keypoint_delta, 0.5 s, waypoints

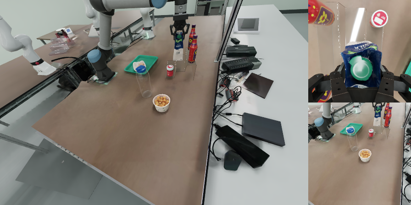R 147 334 894, 0 100 0, -99 0 13, 50. Camera 622, -9 76 64, 99 12 0

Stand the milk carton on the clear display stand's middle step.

R512531496495499501504499499
